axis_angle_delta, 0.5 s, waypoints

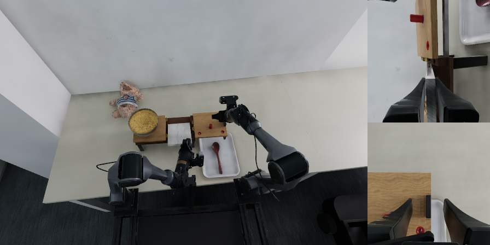R 313 -232 201, 52 -2 -86, -4 -100 -1, 46. L 215 -32 148, 92 -27 -28, -29 1 -96, 12. Camera -185 5 1000, 52 -2 -86, -9 -100 -3

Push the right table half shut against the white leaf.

right position: -0.3 0.0 -4.6; rotation: -0.77 0.47 0.43 0.9; gripper: 4.5
left position: 0.3 -0.2 0.5; rotation: -0.09 -0.47 -0.88 1.1; gripper: 0.0
